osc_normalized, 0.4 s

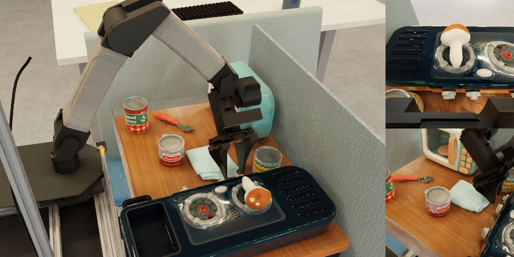R 376 -103 24, 1 -73 -68, -100 -2 0, 41. Camera 52 -715 692, 26 74 -62, 95 -33 1

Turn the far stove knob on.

[0.086, 0.039, 0.013, 0.005, -0.209, 0.001, -0.11]
